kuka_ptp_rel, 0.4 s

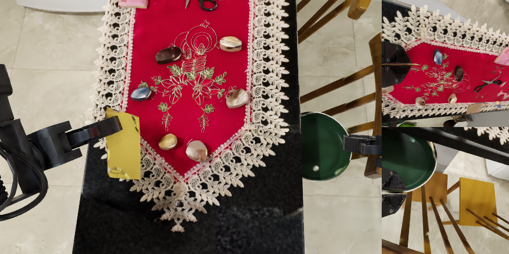R joints -36 -86 56 -122 -113 33 -25, 385 -273 -41, 38 30 -88, 13 -95 -27, 6. L joints 18 68 13 -142 136 26 50, 371 166 93, 51 -47 -72, 6 -82 58, 1. Camera 148 5 720, 33 5 -94, 2 -100 -4

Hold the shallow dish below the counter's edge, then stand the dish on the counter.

R: GRIP(0.0)
L: PTP_REL {A1 -0.18, A2 -0.26, A3 -1.64, A4 0.18, A5 -1.79, A6 -0.43, A7 -0.76}
L: GRIP(0.0)
